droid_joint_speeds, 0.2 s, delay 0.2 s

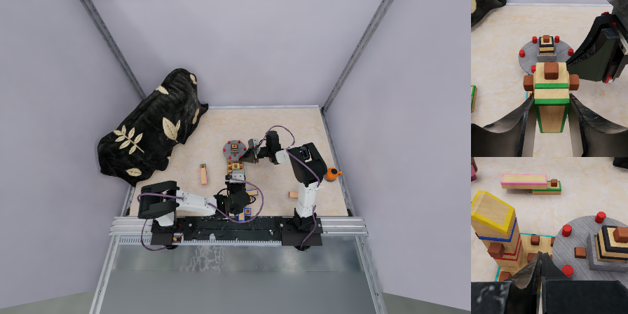R joints 19 114 53 29 -77 -35, 323 -27 88, -13 98 -12, 99 14 5, 2. L joints -82 97 43 37 -83 -16, 211 -4 170, 100 1 -5, 1 -100 1, 31. Camera -150 -21 979, 48 2 -88, 1 -100 -2

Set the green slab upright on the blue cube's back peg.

[-0.01, 0.01, 0.00, 0.01, 0.00, -0.01, 0.99, 0.00, -0.01, 0.00, -0.01, 0.00, 0.00, 0.76]
